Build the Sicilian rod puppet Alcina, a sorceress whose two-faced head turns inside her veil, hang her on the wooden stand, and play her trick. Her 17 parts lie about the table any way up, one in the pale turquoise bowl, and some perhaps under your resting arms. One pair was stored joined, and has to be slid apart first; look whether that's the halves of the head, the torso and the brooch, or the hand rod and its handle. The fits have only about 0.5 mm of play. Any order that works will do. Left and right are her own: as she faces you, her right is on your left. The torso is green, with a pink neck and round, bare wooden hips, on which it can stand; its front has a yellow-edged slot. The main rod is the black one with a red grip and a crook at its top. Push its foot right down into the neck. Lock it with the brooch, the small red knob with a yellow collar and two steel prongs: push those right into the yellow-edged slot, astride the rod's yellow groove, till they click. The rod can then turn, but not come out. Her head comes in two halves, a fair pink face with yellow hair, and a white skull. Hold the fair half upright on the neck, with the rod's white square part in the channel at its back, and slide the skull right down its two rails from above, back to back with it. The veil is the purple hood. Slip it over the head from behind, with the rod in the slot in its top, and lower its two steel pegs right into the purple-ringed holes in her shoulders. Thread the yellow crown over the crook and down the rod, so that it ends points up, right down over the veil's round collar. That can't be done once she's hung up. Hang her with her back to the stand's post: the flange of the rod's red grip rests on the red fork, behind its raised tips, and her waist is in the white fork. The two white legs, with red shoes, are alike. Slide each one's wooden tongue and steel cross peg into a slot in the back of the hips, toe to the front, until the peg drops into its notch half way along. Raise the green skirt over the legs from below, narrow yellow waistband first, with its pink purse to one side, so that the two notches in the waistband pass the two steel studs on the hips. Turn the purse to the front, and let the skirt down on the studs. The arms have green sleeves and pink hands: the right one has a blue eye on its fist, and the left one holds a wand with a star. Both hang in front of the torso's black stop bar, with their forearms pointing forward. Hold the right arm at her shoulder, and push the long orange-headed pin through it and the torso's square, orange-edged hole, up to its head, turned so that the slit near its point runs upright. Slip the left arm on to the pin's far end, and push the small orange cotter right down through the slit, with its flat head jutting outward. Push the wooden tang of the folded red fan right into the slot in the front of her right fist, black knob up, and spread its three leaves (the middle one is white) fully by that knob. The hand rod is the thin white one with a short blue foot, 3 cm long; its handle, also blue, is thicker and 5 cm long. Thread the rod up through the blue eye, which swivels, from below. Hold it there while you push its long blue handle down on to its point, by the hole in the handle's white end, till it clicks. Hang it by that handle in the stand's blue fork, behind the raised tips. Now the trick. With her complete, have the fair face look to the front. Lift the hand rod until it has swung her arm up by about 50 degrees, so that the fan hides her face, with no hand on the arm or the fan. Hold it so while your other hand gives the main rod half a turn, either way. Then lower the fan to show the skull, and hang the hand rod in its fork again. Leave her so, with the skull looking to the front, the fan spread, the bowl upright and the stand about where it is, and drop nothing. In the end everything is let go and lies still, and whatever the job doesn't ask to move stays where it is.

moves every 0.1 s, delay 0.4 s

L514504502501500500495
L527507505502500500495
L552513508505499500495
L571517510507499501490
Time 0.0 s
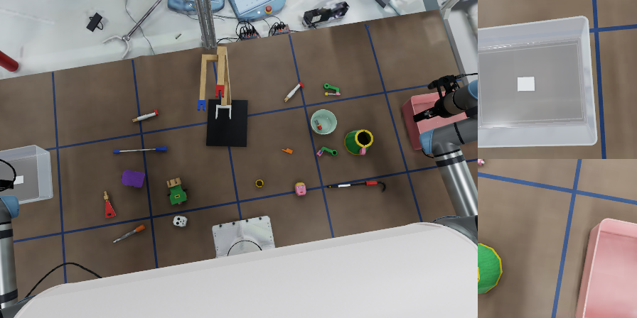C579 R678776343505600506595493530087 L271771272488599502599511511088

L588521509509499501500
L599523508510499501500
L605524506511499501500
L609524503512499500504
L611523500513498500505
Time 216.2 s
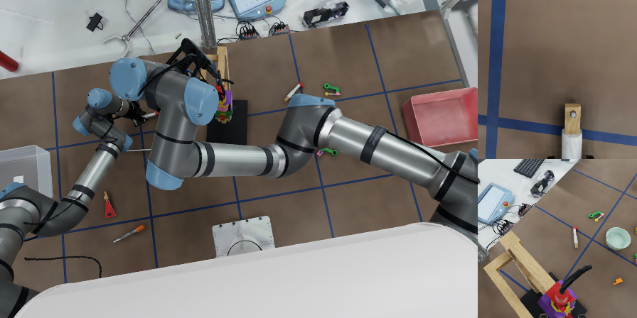C579 R473691337536587535568501427031 L381832362523597509468499595032

L500500500500500500477
L500499500500500500484
L500500500500500500484
L500500500500500500484
hold
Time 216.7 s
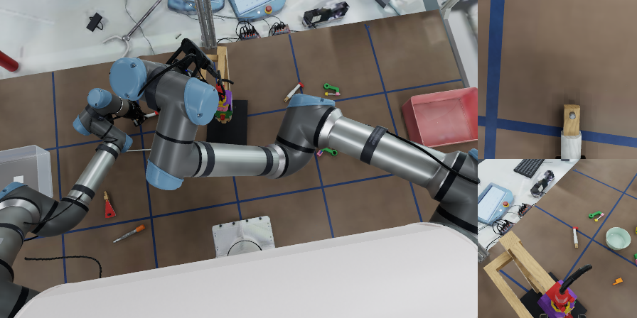C579 R473691337536587535568501427031 L381833362523597509468499595017

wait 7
R501514495 L500486500501501500490
R502528490 L501473500503503501490
R504551482 L506457495514512503490
R507570475 L510444492524520505490
R509582470502507513500 L520443484535528507490
R511589467505515526500 L529444478541534508490
R511586467504522539500 L540451470545537509490
R511580467503527548500 L546455466547539509490
R510572469498530552500 L551460462548540509490
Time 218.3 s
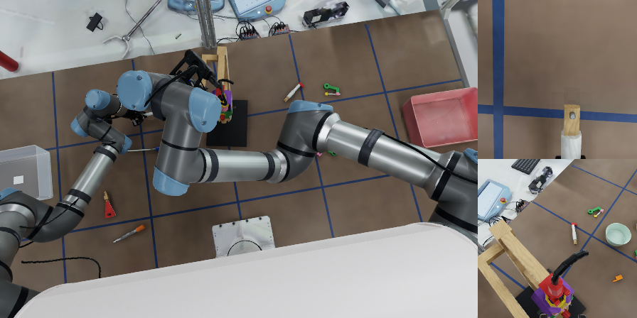C579 R474701334536587535568501427031 L383824362522596516476489596017

R510566470494531554500 L555463460549540509490
R509561472488532554500 L558466457549540509490
R508558472484531553500 L560469455549540509490
R507555473478530551500 L562471452549540508490
R506553474474529549500 L564472450549540508490
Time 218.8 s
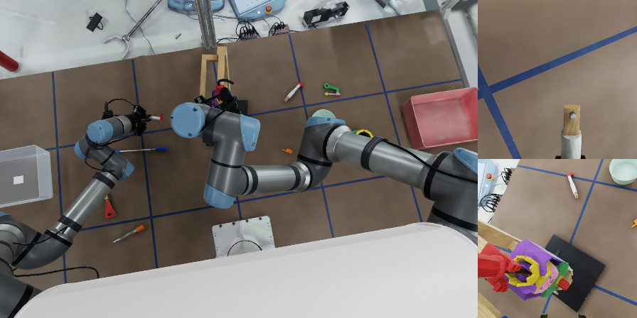C579 R476726325507594533545527415031 L394810354527583549515446583017

R505551474470526546500 L566473447549540508490
R505550476467523543500 L567475445549539509490
R503550477465520539500 L570475443549539509490
R502553478463517535500 L574475441549539509490
R495563478467513528500 L576473439548538508490
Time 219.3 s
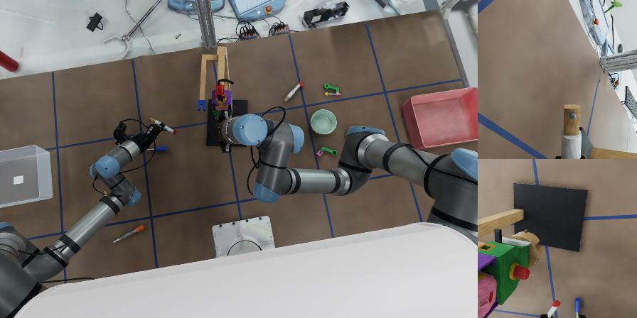C579 R477745318464591522499523403031 L414801341548554569547418532017

R489572478471510522500 L578471437547537508490
R481572480480506515500 L572471442541533507490
R474570482487503509500 L565472447535528506490
R479552487493502504500 L546480462524519504490
R485535492497501502500 L529487475515512502490
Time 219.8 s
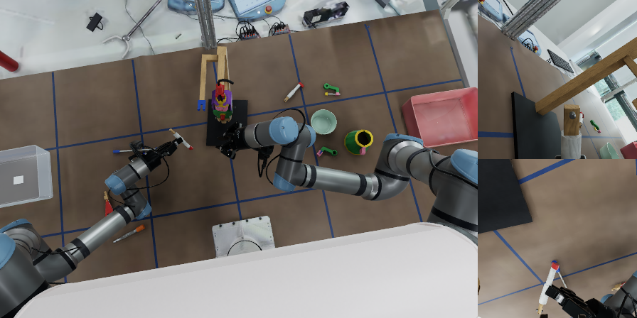C579 R476758312435575505477487404031 L433794325571528565555421474017

R490519494 L516493486508506501490
R495510497 L508496493504503500490
R498506498 L504497496
R499504498 L502498498
R500502499
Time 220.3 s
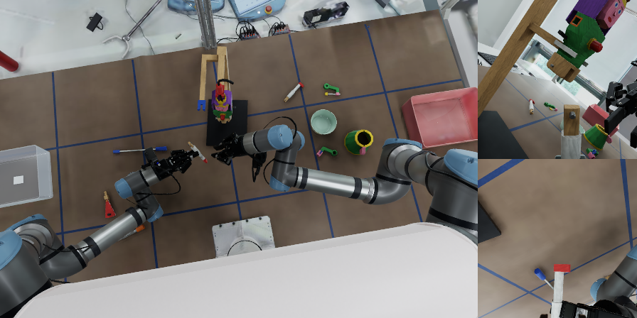C579 R470777307426567497475468409031 L452786310587511548545442432017

R500501499
hold
hold
hold
R497504499
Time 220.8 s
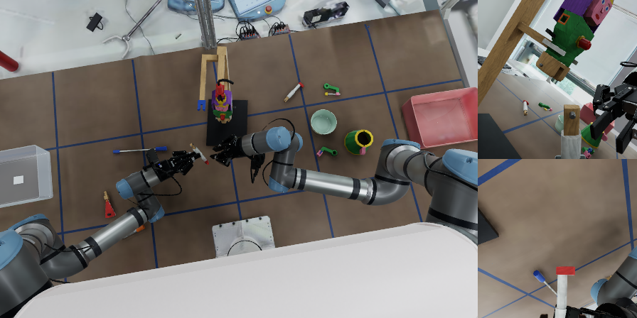C579 R469779307425567497475468409031 L454785308588510547544444430017

R493509499
R490514498
R487517498
R486518497
R489514498
R489514498
R490513498
R490513498
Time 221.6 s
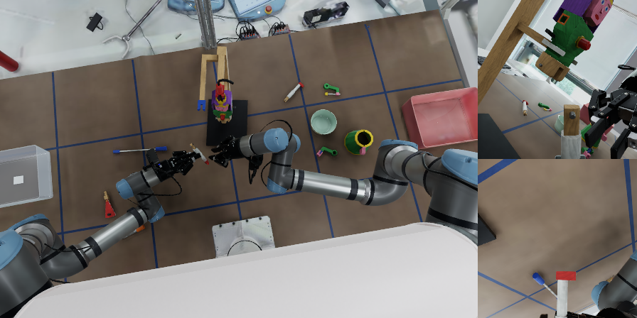C579 R467782306426567497475468409031 L454785308588510547544444430017

R490513498
R490512498
R491511498
R493508499
R493507499
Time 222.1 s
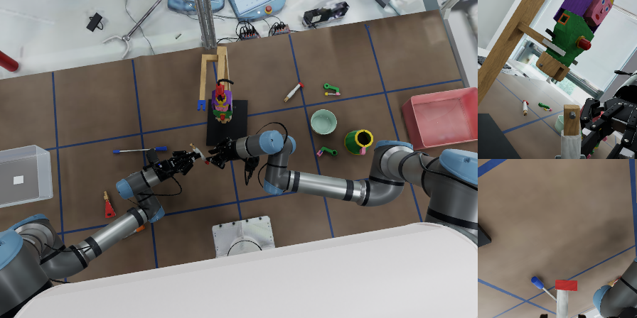C579 R464786305426567497475468409031 L454785308588510547544444430017

R493506499
R493506499
R493506500
R494506500
R494505500
